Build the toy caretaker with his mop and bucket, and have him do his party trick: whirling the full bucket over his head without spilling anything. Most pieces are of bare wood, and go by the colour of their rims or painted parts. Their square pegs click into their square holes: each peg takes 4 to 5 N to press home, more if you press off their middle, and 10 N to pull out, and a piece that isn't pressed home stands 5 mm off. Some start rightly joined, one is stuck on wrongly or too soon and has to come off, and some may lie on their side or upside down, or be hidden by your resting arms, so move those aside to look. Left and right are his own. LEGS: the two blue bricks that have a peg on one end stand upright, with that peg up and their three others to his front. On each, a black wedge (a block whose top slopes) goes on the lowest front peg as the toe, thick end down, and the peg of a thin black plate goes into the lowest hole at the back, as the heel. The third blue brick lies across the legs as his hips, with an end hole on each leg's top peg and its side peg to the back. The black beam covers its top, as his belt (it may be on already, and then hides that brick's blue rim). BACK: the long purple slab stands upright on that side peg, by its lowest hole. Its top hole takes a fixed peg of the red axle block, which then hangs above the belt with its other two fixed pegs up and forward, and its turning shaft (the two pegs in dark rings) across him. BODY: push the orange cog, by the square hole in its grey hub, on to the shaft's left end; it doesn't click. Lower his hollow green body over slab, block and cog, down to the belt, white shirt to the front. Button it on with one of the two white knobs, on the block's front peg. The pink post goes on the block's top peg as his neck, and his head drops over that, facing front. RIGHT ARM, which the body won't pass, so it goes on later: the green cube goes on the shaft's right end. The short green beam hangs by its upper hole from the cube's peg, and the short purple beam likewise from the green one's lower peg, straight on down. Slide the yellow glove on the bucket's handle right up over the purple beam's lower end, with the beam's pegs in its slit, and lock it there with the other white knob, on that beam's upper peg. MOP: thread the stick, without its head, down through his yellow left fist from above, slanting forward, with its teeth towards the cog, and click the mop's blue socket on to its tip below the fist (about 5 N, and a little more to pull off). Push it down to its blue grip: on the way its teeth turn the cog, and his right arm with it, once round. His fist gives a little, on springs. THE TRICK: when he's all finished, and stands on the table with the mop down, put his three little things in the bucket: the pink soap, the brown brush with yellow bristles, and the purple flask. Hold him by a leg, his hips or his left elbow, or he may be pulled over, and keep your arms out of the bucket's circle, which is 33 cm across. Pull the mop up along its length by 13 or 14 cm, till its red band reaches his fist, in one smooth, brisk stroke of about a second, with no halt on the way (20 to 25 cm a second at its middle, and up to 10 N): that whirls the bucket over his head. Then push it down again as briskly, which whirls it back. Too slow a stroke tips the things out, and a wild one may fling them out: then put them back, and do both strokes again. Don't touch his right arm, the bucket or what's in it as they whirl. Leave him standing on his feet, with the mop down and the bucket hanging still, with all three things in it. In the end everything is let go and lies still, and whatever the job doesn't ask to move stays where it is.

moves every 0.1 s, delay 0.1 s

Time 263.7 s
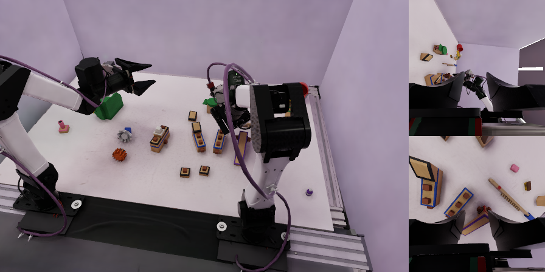C546 R523668421488584553584480551060 L454626449570504571496401509057

R469489461489477496500
R467489457488475496500
R470491456488474495500
R473492454487474495500
R477496454487474496500
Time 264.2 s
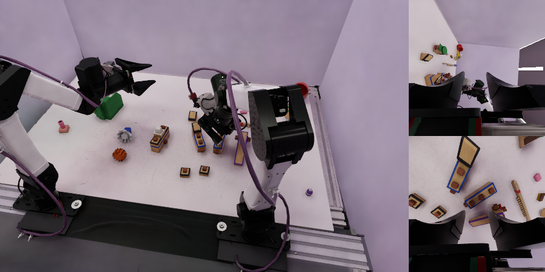C546 R512668407481591536564484575060 L454626449570504571496401509057

R479498455487474496500
R485496465490480498500
R487498467490481498500
R490499468491483498500
R490501468491483498500
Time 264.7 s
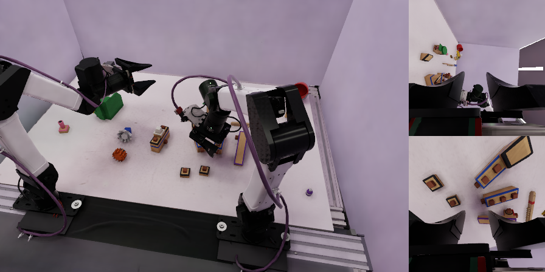C546 R507669398477595521543490590060 L454626449570504571496401509057

R492500472492487498500
R494501472491488498500
R496502473491490498500
R496503472491490499500
R497503472491490499500
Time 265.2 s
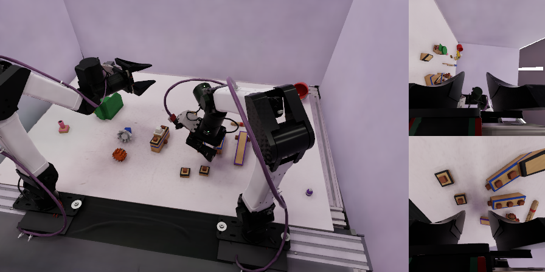C546 R504670394477596515531492595060 L454626449570504571496401509057

R498504472491491498500
R498504472491491498500
R498504472491491498500
R499503475491493498500
R500502477492495498500
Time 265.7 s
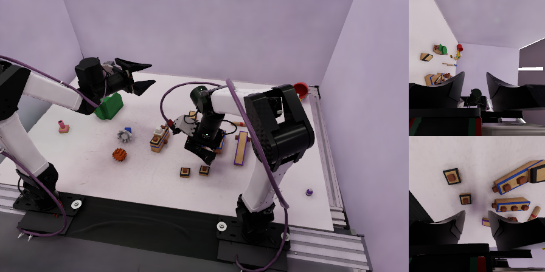C546 R503671391476597511524495597060 L454626449570504571496401509057

R501502479492497499500
R501501480493497499500
R502501481493497499500
R502501481493498499500
R502501481493498499500
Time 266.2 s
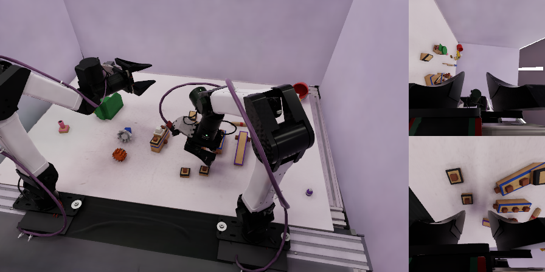C546 R502671390476597510522495597060 L454626449570504571496401509057

R502501481493498499500
R502501481493498499500
R502501481493498499500
R502501481493498499500
R502501481493498499500
R502501482493498499500
R501500486495499499500
R501499492
